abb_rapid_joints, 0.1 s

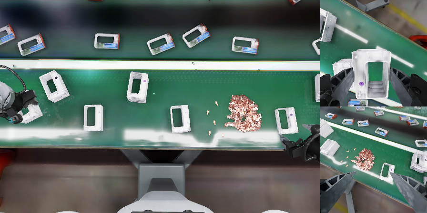R joints -28 37 -6 -126 67 20 20, 245 -400 180, 51 21 -84, 37 -93 0, 82. L joints 8 -5 16 -89 34 -51 -49, 327 480 98, 1 0 -100, -47 88 0, 64. Camera 166 13 1000, 18 0 -98, 1 -100 0
T_ROB_R: MoveAbsJ [-27.9,37.4,-6.4,-126.0,67.2,20.2,20.4], vmax, fine, tool0;
T_ROB_R: g_MoveTo 82.0;
T_ROB_L: MoveAbsJ [7.7,-5.3,16.2,-88.6,33.7,-51.2,-49.0], vmax, fine, tool0;
T_ROB_L: g_MoveTo 63.6;

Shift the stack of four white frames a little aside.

T_ROB_L: MoveAbsJ [9.7,-4.3,17.6,-88.3,38.4,-50.4,-43.3], vmax, fine, tool0;
T_ROB_L: g_MoveTo 51.9;
